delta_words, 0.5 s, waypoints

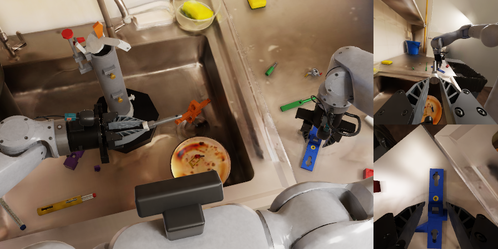R 338 939 407, -3 97 -23, -93 6 37, 42. L -98 770 366, 97 13 22, 24 -15 -96, 20. Camera 1115, 0 90 44, 100 0 0

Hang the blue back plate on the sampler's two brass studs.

R left 1 down 3 near 1 tipaway 0 close 42 L close 20
